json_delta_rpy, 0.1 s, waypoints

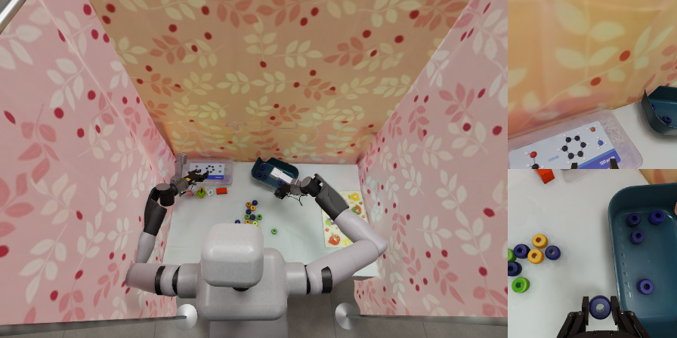R 449 -162 93, 27 45 -85, 85 -53 -1, 27. L 532 217 149, 68 -47 -56, -43 -88 20, 41. Camera -90 -34 1338, 47 0 -88, -1 -100 0

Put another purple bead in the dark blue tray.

{"right": {"position": {"x": 118.1, "y": 35.5, "z": -4.8}, "rotation": {"roll": 2.0, "pitch": -1.8, "yaw": -1.0}, "grip": 0.19}, "left": {"position": {"x": -0.4, "y": 0.9, "z": -0.4}, "rotation": {"roll": 0.3, "pitch": -0.2, "yaw": 0.1}, "grip": 0.60}}
